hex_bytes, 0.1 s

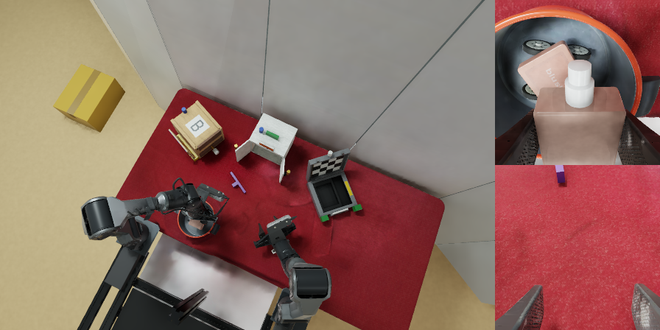R 63 1249 125, -32 65 69, 90 0 43, 57. L -191 1179 141, 1 99 -16, 90 -8 -42, 49. Camera 1290, -1 96 27, 100 1 0

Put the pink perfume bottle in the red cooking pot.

8008008008008008006FE7F07E98018187F87EF9E2
